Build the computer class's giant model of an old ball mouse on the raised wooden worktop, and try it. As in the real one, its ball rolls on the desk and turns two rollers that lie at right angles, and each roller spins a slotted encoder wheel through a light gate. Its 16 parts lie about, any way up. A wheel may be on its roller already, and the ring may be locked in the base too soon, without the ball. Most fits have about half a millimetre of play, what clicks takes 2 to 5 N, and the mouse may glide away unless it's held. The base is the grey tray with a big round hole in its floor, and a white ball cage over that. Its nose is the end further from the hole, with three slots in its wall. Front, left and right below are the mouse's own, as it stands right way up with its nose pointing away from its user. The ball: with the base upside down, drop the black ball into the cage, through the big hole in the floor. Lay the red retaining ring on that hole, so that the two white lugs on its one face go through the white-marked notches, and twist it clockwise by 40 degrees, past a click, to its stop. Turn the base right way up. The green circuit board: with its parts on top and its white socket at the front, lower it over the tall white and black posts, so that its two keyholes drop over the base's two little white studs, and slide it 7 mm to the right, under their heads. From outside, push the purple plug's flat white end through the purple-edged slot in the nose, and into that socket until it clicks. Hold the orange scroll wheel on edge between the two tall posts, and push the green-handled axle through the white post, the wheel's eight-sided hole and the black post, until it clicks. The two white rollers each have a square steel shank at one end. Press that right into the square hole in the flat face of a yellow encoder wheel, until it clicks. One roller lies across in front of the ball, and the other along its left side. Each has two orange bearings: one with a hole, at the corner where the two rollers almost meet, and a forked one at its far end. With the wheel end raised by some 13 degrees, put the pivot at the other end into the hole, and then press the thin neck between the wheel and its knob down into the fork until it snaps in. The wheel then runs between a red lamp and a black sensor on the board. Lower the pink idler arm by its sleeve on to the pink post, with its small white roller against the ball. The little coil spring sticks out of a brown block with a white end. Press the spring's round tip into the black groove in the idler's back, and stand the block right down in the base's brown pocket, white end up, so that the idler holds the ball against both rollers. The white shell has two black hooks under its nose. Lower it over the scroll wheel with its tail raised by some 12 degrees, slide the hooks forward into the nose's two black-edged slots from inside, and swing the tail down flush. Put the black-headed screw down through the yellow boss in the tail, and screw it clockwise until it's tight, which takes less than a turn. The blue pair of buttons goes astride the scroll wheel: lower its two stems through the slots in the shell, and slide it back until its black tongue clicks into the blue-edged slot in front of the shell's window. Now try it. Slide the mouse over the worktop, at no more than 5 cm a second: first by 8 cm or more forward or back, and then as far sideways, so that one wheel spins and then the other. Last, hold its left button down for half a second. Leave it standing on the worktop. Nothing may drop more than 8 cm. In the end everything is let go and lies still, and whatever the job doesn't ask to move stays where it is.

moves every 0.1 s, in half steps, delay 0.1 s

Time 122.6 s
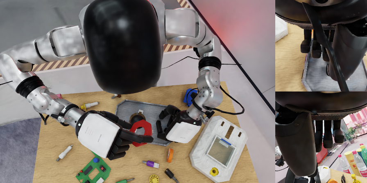C567 R499625273574565518563442449074e411602313 L519661290436554555539462584006e556614341

R538486548494458501490
R535494551494458501490
R525506554494458503490
R519514555493458505490
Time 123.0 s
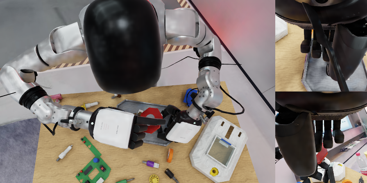C567 R506624282566568532576441472074e414605305 L519661290436554555539462584006e556614341

R507526553493458507490
R499534550493458509490
R484546540494458511490
R473552533496460514490
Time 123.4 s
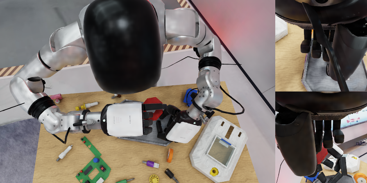C567 R507631293550575544584446496074e419610300 L519661290436554555539462584006e556614341

R479534517499474508490
R477532507499476510490
R475536494498474514490
R479524489499480510490
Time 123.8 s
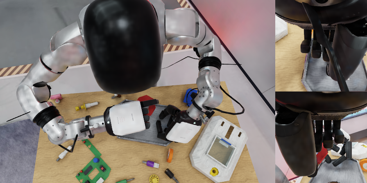C567 R502642297532580550588456515074e423612295 L519661290436554555539462584006e556614341

R479526489498480514490
R480528483495478520490
R489530474490476525490
R491530477492478527490
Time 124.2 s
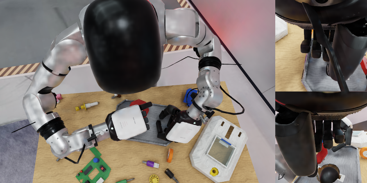C567 R496651296512586550590470531074e429612289 L519661290436554555539462584006e556614341

R503518478492482525490
R509512477490482525490
R515504476489486523490
R519502476489490521490
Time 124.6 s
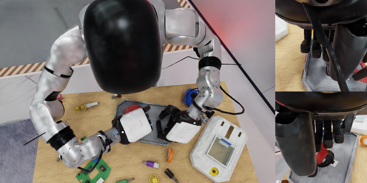C567 R494659294486589543588491546074e437610282 L519661290436554555539462584006e556614341

R521498481492494513490
R525496483495498507490
R525490483
R525490481497504495490
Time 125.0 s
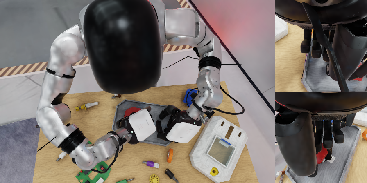C567 R493663294472588538585504552074e442609279 L519661290436554555539462584006e556614341

R521492481497504494490
R519496480497504494490
R517496482499506496490
R515494480498506498490
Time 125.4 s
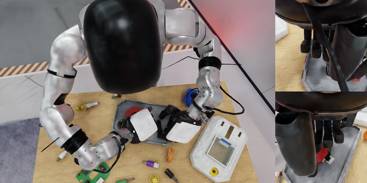C567 R495663294473589538585503553074e444610279 L519661290436554555539462584006e556614341

R513494480496506499490
R511492479496506499490
R513492480496506499490
R513492480496508499490
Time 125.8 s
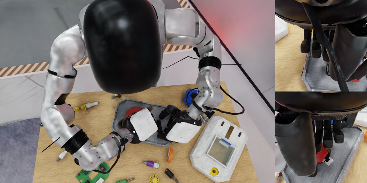C567 R495664294474589538584502554074e444610279 L519661290436554555539462584006e556614341

R511492479496508499490
R513492480496508499490
R511492479498508500490
R511492479498508500490
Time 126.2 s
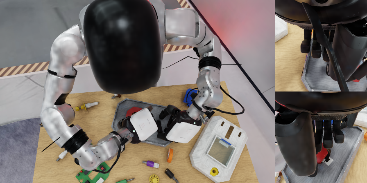C567 R495664294474589538584502554074e444610279 L519661290436554555539462584006e556614341

R511492479498508500490
R511492479496506499490
R513492480496506499490
R513492480496506501490
R513486480496508501490
R513480480496508499490
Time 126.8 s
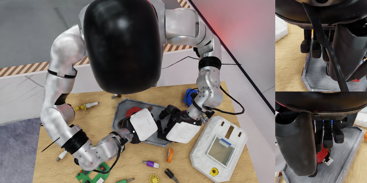C567 R495664294474589538584502554074e444610279 L519661290436554555539462584006e556614341

R511482479498508500490
R513482480498506498490
R513482480498506498490
R513482480496504497490
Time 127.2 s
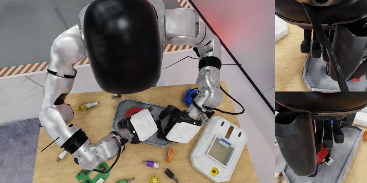C567 R495663294473588538585503552074e444610279 L519661290436554555539462584006e556614341

R515484480496504497490
R515484480496504497490
R514484486499506496490
R513486492501504494490
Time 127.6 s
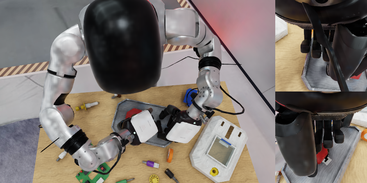C567 R495663292472589537585505552074e444609279 L519661290436554555539462584006e556614341

R512488498501502494490
R510490499
R508492501
R506496501
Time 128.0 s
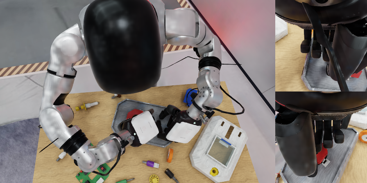C567 R496662291474589537586504551074e444609278 L519661290436554555539462584006e556614341

hold
hold
hold
hold
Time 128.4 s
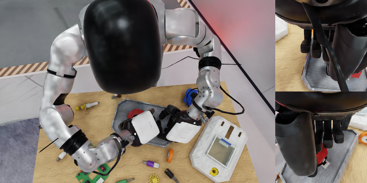C567 R496661291475589537586503550074e444609278 L519661290436554555539462584006e556614341

R498502500500504500490
R498504500500506500490
R498506500500508500490
R498508498500510502490
R498508498500510502490
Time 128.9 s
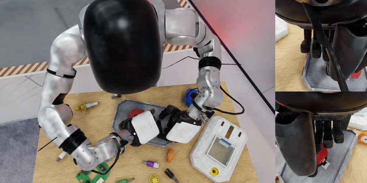C567 R497662291477589538588503548074e443609279 L519661290436554555539462584006e556614341

R498508498500510500490
R496506497500506500490
R496504497
hold
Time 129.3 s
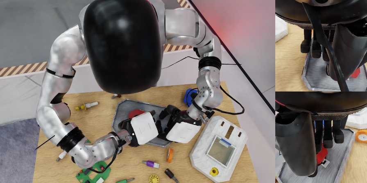C567 R497662291479590539590502544074e441610280 L519661290436554555539462584006e556614341

R496502499
R496502499
R496502499
R498502502
R498504500
R498506500
R498506500
R500506502
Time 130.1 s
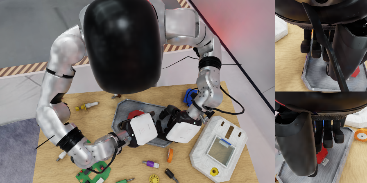C567 R496663291478589539590503543074e441610280 L519661290436554555539462584006e556614341

R502504502
R502504502
R502506502
R502506502
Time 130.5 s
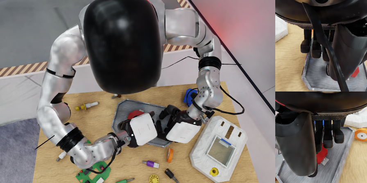C567 R496664291479590539590503543074e441610280 L519661290436554555539462584006e556614341

R500508502
R500508502
R500508502
R500508502
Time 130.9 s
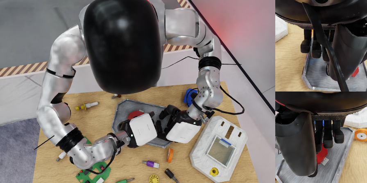C567 R496664290479590539590502543074e441611280 L519661290436554555539462584006e556614341

R500508502
R499508504
R499508504
R499508504
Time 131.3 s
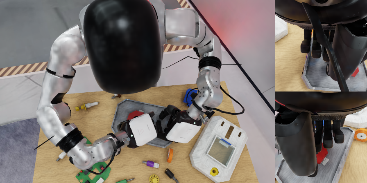C567 R496664290479590539590502543074e441611280 L519661290436554555539462584006e556614341

R499508504
R499508504
R499508504
R499508504
R499508504
R499508504
R499508504
R500504502
R500500502500500500490
hold
R504498503
R502500502
R502502502
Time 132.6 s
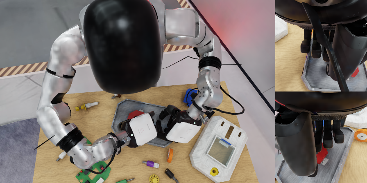C567 R496664290479590539590502544075e441611280 L519661290436554555539462584006e556614341

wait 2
R500504502
R500504502500498502490
hold
R496504499500502502490
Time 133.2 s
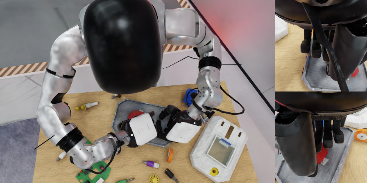C567 R496664290480590538590502544075e441611280 L519661290436554555539462584006e556614341

R496504499
R498504502500504502490
R498504502500502502490
R498504502500498502490
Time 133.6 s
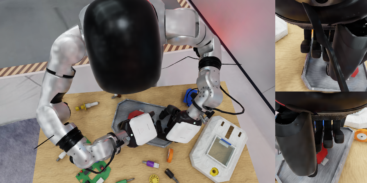C567 R496664290480590538590502543075e441611281 L519661290436554555539462584006e556614341

R496504501
R494506499
R496504501
R496504501
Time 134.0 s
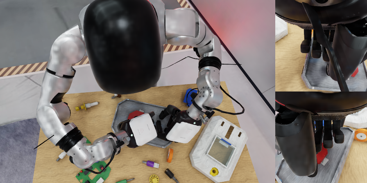C567 R496664290480590539590502543075e441611281 L519661290436554555539462584006e556614341

R496504501
R496504501
R496504501
R496504501
R496504501
R496504501
R496504501
R496504501
R496504501
R498502502
R499498504500500500490
hold
R503496505
R502498502
R502500502
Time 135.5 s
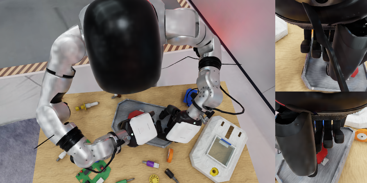C567 R496664291479590538590503543075e440611281 L519661290436554555539462584006e556614341

hold
R500502502
hold
R498502502502498500490
hold
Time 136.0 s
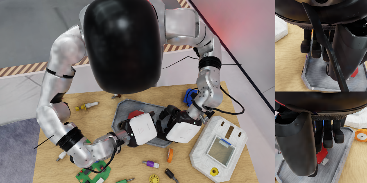C567 R496664291480590538590502543075e440611281 L519661290436554555539462584006e556614341

R496504501500500502490
R498504502500502502490
R497504504500504502490
R496504501500502502490
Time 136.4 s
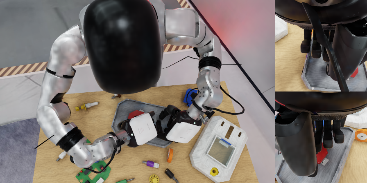C567 R496664291480590539591502542075e440611281 L519661290436554555539462584006e556614341

hold
R498498498
hold
hold
hold
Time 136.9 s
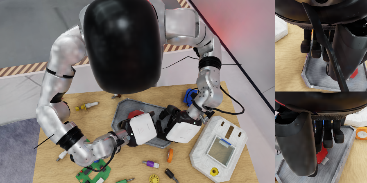C567 R496665291479590539591503542075e440611281 L519661290436554555539462584006e556614341

hold
hold
hold
hold
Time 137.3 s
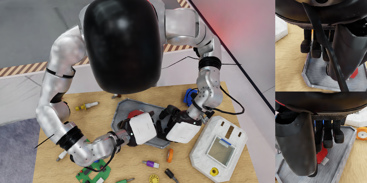C567 R496665291479590539591503542075e440611281 L519661290436554555539462584006e556614341

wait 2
R502500500500506500490
R502502500500506500490
R502502502502506500490
hold
R502502500502506500490
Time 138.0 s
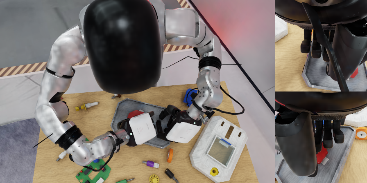C567 R496665291480590538591503541075e439611282 L519661290436554555539462584006e556614341

R502504500502508500490
R502504500502508500490
R502504500500504502490
R500504500500500502490
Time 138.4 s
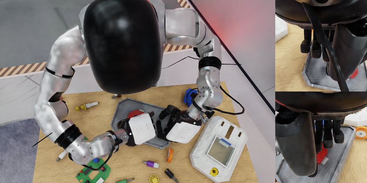C567 R496665291481590540592503539075e438612282 L519661290436554555539462584006e556614341

R498504500500498502490
R498506500500496502490
R498506500
R498506500500500502490
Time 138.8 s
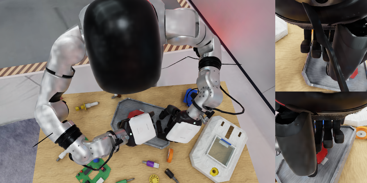C567 R496665291480590540592502540075e439612282 L519661290436554555539462584006e556614341

R498504500
R498504500
R498504500
R498504500
R498504500
R498504500
R498504500
R498504500
R498504500
R498504500
R498504500
R498504500
R498504500
R498502500 L497506494500510500500
L494512485502520498500
R498500500 L495512491504518501500
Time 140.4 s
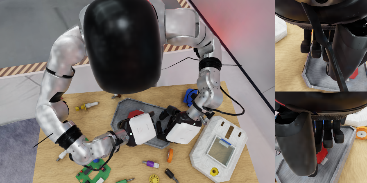C567 R496665291481590540592502540075e439612282 L519662289438555556542462583006e556614339

L496516499506514501500
R500498500 L496516501504512501500
L496512497502510500500
L498514502502506500500
